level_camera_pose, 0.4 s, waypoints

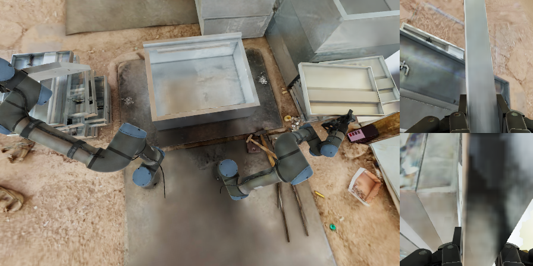R 976 949 457, 58 -4 82, 6 -99 -9, 30. L -856 708 467, -73 62 29, -22 -61 76, 30. Camera 1374, 5 95 31, 100 -5 0
R744737364558496582506401491030 L286677367427562529478439576030

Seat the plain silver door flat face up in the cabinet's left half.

R744737364558496582506401491000 L303661373433571521492464593000
